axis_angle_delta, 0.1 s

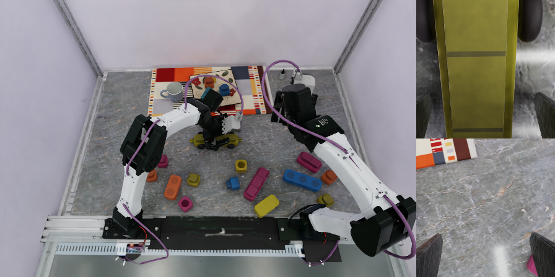R 331 -231 242, 83 -14 -55, -15 -99 1, 67. L 349 6 18, -1 -49 -87, -100 -1 1, 77. Camera -167 8 951, 49 3 -87, 1 -100 -3

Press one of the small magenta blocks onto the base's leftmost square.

right position: -0.1 0.9 0.8; rotation: 0.04 0.46 0.89 1.3; gripper: 6.8
left position: 0.1 0.3 4.2; rotation: -0.57 -0.82 0.11 4.0; gripper: 7.7
